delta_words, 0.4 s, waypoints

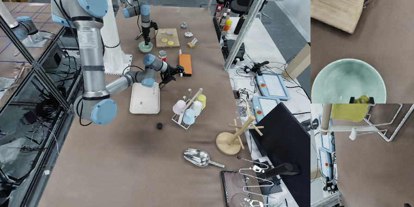R 185 830 830, 74 65 19, -67 74 4, 87. L -78 902 1345, 0 100 0, 39 0 -92, 25. Camera 1000, 0 81 58, 100 0 0

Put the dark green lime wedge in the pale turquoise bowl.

R right 1 tipaway 0 open 1 L left 13 down 5 away 21 ccw 3 close 24
